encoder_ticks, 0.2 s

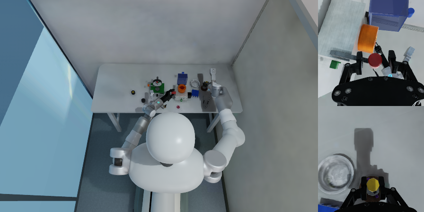R joints 63 34 -59 -52 70 39 -10, 717 -306 78, 74 7 -67, 8 -100 -1, 19. L joints -19 7 25 -88 -116 11 25, 580 -28 117, 75 -63 -20, 26 1 97, 39. Camera -165 26 1303, 46 3 -89, 7 -100 0
2765,2430,1375,1456,2846,2488,1936,19,1829,2130,2336,1052,728,2177,2328,39

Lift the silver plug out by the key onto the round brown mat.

2765,2430,1375,1456,2846,2488,1936,8,1814,2135,2354,1066,716,2164,2317,36
